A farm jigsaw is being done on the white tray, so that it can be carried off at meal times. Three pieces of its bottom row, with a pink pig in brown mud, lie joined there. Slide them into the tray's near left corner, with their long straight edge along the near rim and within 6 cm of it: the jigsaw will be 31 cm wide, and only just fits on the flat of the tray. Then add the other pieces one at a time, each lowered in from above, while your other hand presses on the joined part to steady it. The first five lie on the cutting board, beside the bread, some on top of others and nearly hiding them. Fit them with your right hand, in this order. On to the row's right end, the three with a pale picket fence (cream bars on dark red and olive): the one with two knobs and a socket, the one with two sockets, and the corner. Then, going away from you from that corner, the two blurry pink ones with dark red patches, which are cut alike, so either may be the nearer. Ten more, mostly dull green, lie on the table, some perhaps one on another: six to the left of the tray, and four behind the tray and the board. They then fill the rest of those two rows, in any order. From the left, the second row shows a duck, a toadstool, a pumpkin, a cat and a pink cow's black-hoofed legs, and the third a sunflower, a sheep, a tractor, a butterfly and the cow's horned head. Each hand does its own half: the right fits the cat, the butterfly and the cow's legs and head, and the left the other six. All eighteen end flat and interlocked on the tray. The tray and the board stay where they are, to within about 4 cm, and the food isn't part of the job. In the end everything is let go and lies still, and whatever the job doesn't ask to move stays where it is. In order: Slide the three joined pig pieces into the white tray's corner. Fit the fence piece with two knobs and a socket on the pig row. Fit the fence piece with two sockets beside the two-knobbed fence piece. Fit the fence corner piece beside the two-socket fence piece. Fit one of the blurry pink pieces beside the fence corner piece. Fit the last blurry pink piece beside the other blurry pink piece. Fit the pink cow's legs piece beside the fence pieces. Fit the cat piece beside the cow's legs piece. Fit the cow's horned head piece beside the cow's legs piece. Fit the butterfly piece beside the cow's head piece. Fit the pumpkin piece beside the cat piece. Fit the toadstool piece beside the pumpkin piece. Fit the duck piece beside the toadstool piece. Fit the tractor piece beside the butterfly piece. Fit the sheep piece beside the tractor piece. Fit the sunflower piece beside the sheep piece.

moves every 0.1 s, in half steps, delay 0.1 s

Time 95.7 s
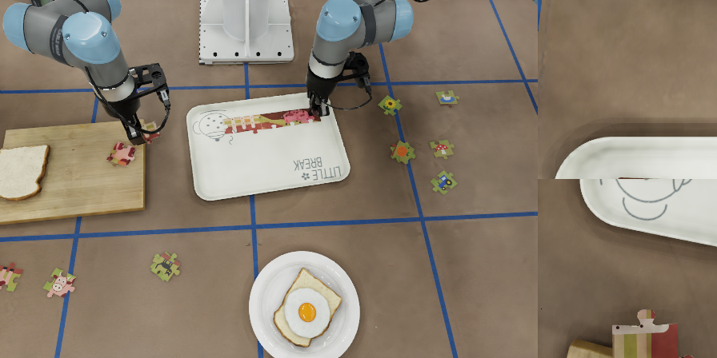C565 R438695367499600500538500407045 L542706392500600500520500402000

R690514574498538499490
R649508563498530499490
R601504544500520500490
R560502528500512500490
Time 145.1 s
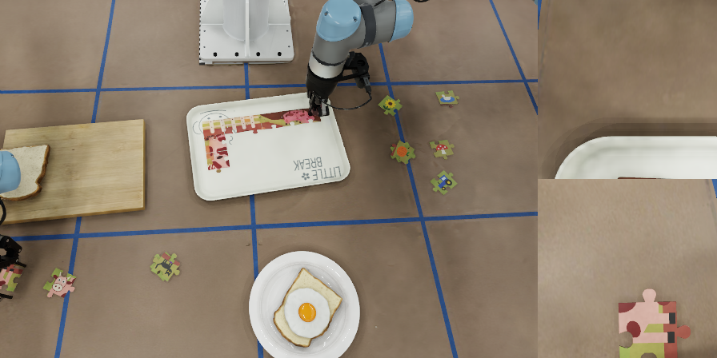C565 R383702281500600500518500598060 L542706392500600500520500402000

R486520507 L504502500
R493512506 L504502500
R496508505 L504502500
R498506506 L504502500
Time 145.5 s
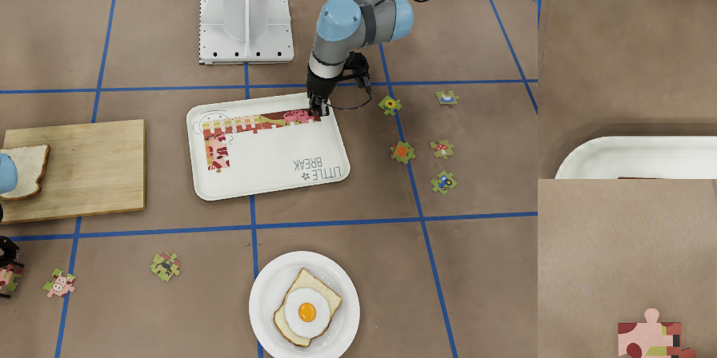C565 R381705282500600500517500599060 L542706392500600500520500402000

R498504504 L504502500
L504502500
L504502500
L504502500
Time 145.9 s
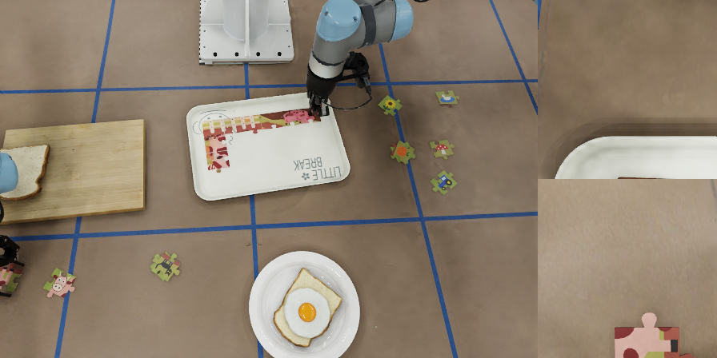C565 R380706282500600500516500599060 L542706392500600500520500402000

L504502500
L504502500
R501500498 L504502500
R501502498 L504502500
R501504498 L504502500
R501506498 L504502500
R501508498 L504502500
R503508499 L504502500
R503506499 L504502500
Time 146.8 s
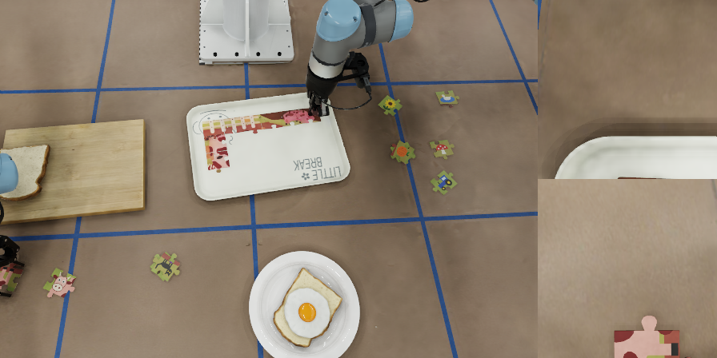C565 R380707282500600500517500599060 L542706392500600500520500402000

R503504499 L504502500
L504502500
L504502500
L504502500
R503500499500500500494 L504502500
R502500501500502500494 L504502500
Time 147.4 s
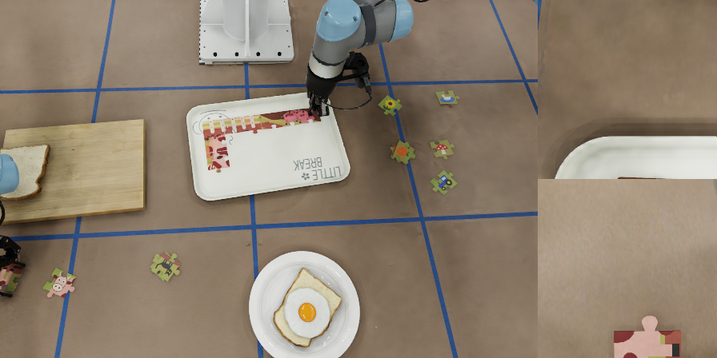C565 R380707282500600500516500599060 L542706392500600500520500402000

R500500500500500500489 L504502500
R500500500500500500489 L504502500
R500500500500500500495 L504502500
R500500500500500500495 L504502500
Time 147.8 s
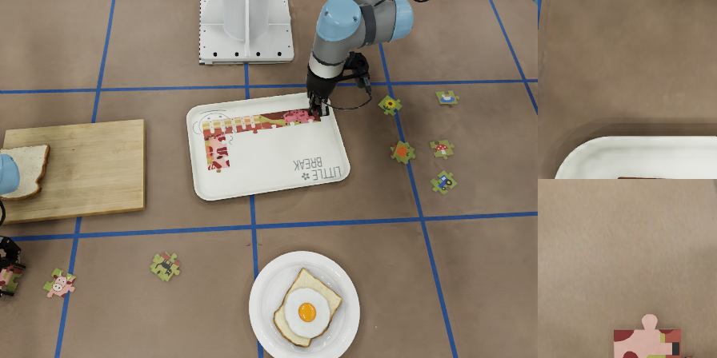C565 R380707282500600500517500599051 L542706392500600500520500402000

R499496502500500500494 L504502500
R497496501500500500494 L504502500
R497496501500500500494 L504502500
R497498501 L504502500
